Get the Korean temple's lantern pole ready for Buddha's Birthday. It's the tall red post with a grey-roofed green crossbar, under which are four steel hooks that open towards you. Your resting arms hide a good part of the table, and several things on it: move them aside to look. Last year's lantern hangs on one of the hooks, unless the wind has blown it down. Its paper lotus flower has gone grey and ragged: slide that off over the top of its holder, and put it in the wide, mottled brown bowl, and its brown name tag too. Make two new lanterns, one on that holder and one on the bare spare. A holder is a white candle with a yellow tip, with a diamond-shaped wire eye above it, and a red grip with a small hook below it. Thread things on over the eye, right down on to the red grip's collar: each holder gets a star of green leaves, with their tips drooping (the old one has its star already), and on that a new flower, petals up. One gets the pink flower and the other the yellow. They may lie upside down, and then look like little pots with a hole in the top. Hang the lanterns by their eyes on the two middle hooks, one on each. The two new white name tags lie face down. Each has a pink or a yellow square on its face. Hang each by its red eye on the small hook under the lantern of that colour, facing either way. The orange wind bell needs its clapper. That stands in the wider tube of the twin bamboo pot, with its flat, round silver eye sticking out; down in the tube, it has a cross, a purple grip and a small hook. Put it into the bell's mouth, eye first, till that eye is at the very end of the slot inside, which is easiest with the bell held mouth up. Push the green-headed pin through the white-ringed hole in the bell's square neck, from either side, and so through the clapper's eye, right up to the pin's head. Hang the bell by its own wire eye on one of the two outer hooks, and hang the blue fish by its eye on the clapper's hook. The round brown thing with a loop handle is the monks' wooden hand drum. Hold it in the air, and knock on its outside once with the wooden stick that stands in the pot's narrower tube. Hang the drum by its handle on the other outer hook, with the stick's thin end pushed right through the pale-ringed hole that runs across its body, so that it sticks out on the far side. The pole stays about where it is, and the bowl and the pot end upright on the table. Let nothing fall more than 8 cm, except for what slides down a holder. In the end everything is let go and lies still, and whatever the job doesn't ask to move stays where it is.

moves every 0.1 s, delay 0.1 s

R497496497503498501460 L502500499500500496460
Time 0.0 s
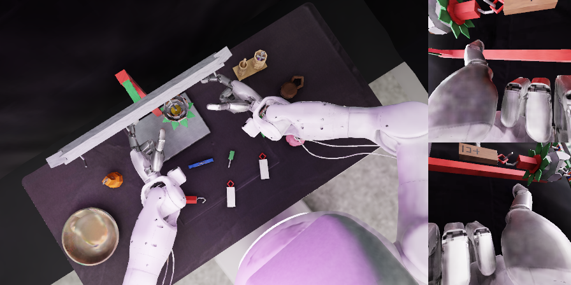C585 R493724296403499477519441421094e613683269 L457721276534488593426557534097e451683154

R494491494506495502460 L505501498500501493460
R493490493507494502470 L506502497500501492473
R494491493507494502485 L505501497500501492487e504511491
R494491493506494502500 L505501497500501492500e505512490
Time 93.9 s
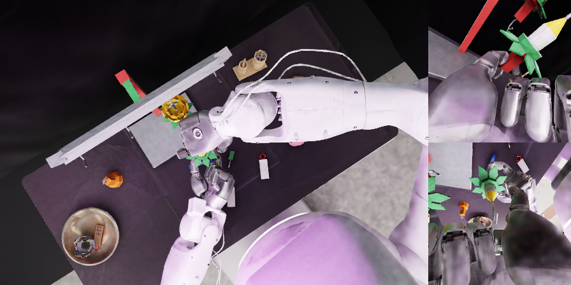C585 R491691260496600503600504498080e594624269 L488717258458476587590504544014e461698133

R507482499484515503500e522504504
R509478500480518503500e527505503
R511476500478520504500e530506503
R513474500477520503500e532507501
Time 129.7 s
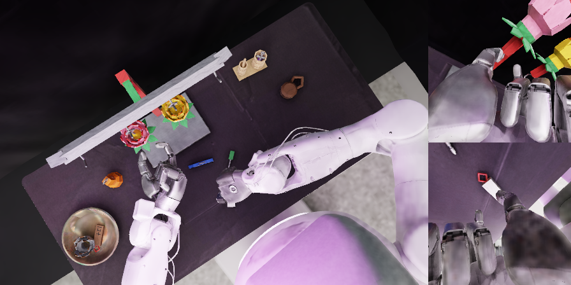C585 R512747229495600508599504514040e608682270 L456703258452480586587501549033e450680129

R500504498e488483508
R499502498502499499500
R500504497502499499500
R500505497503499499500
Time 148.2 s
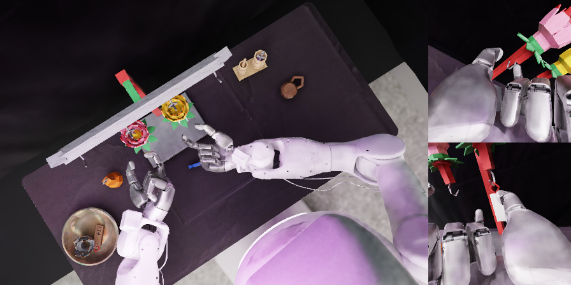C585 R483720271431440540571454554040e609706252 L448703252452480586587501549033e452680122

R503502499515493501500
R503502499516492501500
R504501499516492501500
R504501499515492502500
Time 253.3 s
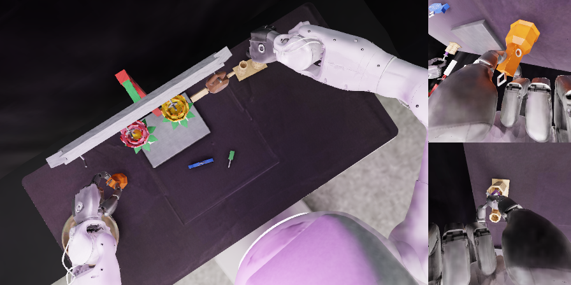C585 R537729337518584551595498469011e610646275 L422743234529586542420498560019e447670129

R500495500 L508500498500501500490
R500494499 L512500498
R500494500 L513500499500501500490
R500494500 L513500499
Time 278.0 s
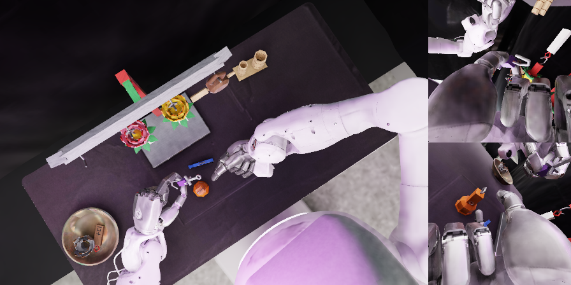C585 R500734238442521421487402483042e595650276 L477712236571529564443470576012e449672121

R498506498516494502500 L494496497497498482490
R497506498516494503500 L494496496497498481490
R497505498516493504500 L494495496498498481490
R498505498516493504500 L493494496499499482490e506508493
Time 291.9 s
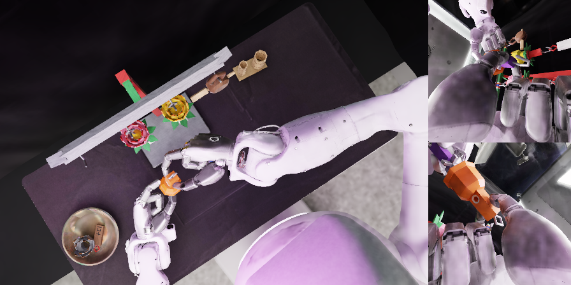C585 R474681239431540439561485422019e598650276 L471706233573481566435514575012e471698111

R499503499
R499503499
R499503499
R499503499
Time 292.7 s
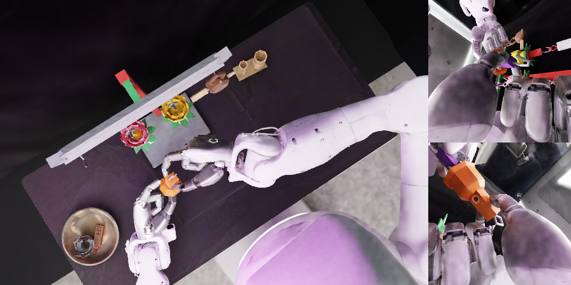C585 R473683238431540439561485422019e596651276 L471706233573481566435514575012e471698111

R499503499
R499503499
R499503499
R500503499
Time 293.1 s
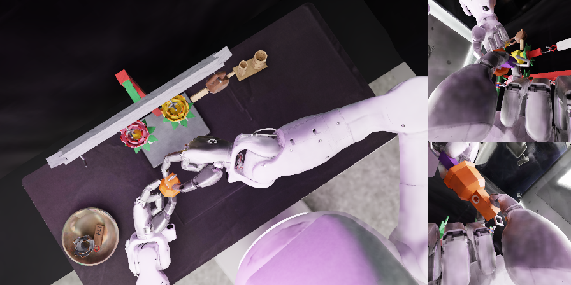C585 R473685237431540439561485422019e596652276 L471706233573481566435514575012e471698111

R500503499
R499503499
R499503499
hold
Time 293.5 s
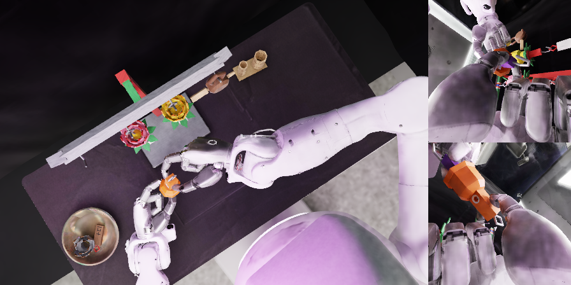C585 R473686237431540439561485422019e595652276 L471706233573481566435514575012e471698111

hold
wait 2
R500500500500500500528
R500500500500500500528
R500500500500500500519
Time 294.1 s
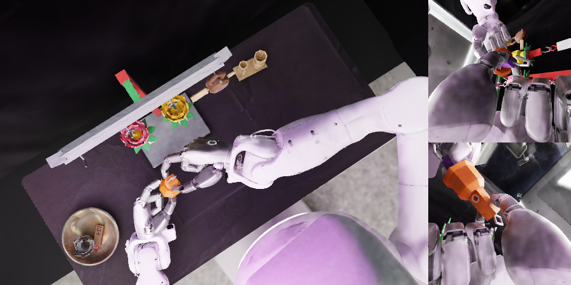C585 R473686237431540439561486422039e595652276 L471706233573481566435514575012e471698111

hold
hold
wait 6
R502491503
R505482506
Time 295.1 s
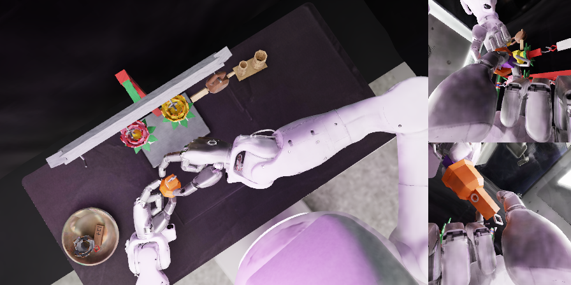C585 R473684237431540439561486422042e596651276 L471706233573481566435514575012e471698111

R506479508
R506478509
R504485505500500500489
R501494501500500500489
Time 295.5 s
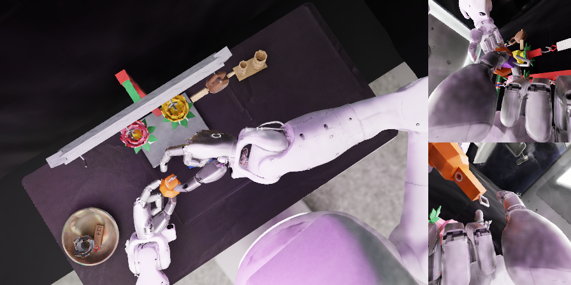C585 R475676241431540439561486422038e600648276 L471706233573481566435514575012e471698111

hold
hold
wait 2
R507507504498501501500e508507500
R525523511495502503500e526522500
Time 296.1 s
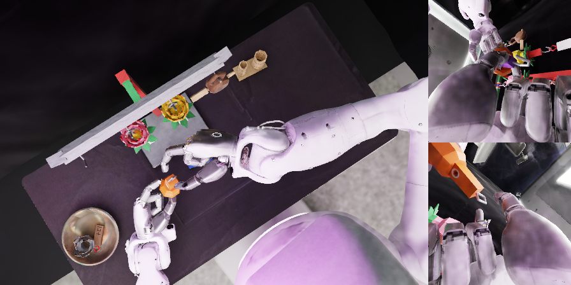C585 R477677241431538439561485422033e605651275 L471706233573481566435514575012e471698111

R544539514493504505500e545534496
R555546512492506505500e554535490
R554540506493506504500e551527485
R537524502496504502500e534515488
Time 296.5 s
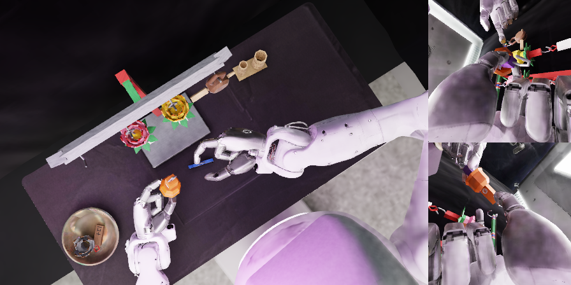C585 R498694245424526441556481420033e620661273 L471706233573481566435514575012e471698111

R514509501e513505495
R502501500
hold
hold
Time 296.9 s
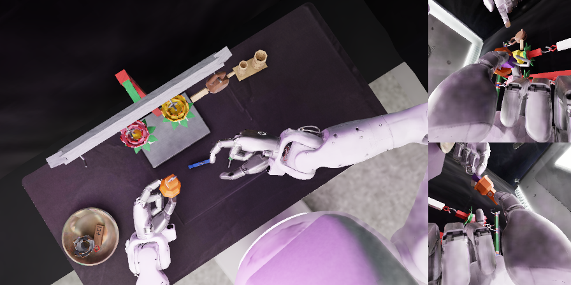C585 R501696245423525441555480419033e625664271 L471706233573481566435514575012e471698111

hold
R499503500502499500500e498500501
R497514501508495499500e492500503
R495527500514490498500e486501505
R496540499519486497500e479501506
R499552500522481495500e475501507
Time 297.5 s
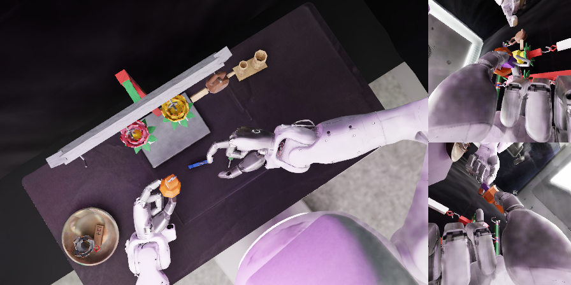C585 R500711246436544437569497427033e618664273 L471706233573481566435514575012e471698111

R505561502525478492500e472500506
R512567506526476489500e471499505
R518567512524476486500e471499504
R523561517522478486500e473498503
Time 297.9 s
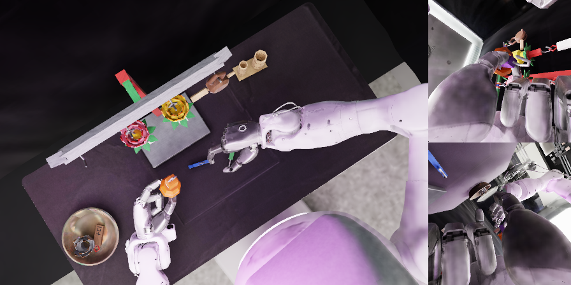C585 R505737249464573441588506453033e608664275 L471706233573481566435514575012e471698111

R524550520519481487500e477498501
R520536519515485488500e483498501
R513520512509491493500e490499500
R505507504503497498500e497500500
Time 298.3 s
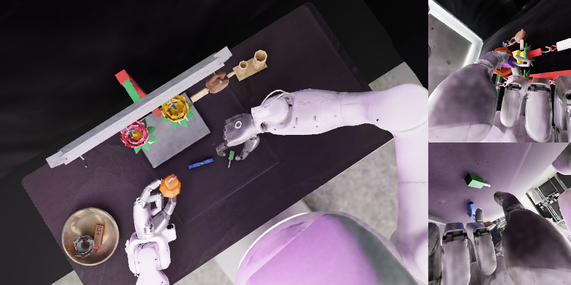C585 R514753257489588454597499475033e601663276 L471706233573481566435514575012e471698111

hold
hold
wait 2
R500504500
R500507500
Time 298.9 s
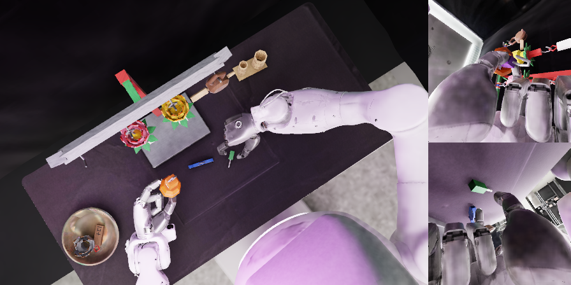C585 R514754257490589455597499475033e600664275 L471706233573481566435514575012e471698111

R500507499
R500507499
R500506499
R500505499
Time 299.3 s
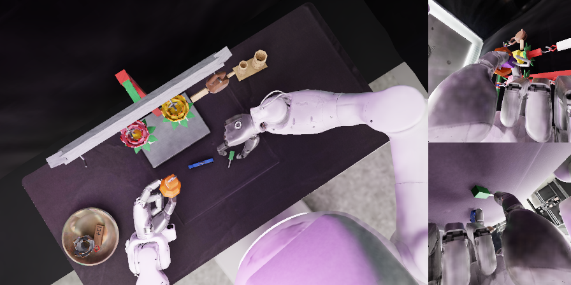C585 R514757257490589455597499475033e599665275 L471706233573481566435514575012e471698111

R500505500
R500504500
R500504499
R500504499
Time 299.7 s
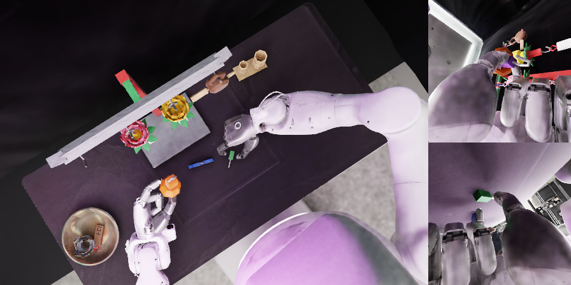C585 R514759257490589455597499475033e598667275 L471706233573481566435514575012e471698111

R500503500
R500503500
R500503499
R500503499
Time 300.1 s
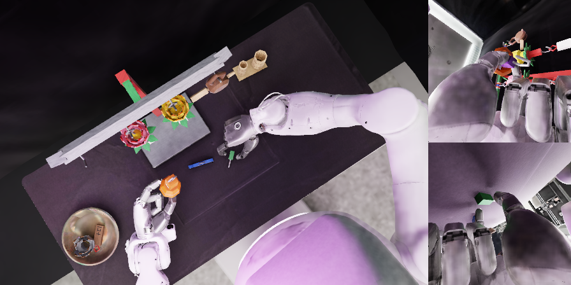C585 R514761257490589455597499475033e597668275 L471706233573481566435514575012e471698111

R499503500
R500503500
R500503500
R500503500
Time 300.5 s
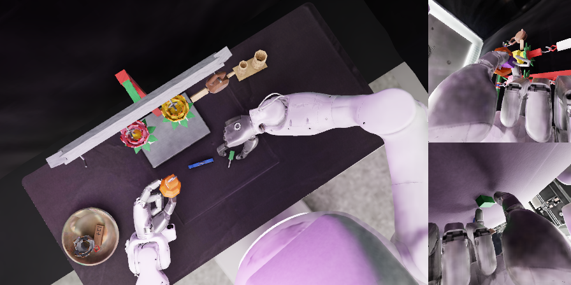C585 R514762257490589455597499475033e597669274 L471706233573481566435514575012e471698111

R500503499
R500502499500500500489e503506499
R500502500500500500489e503506499
R500501501500500499476
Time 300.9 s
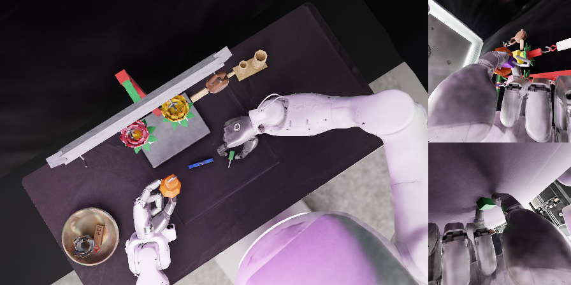C585 R514763257490589455597499476021e597670274 L471706233573481566435514575012e471698111

R500500500500500499480
R500500500500500500493
R500500500500500500493
R500500500500500500493
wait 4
R500492500
R500483500
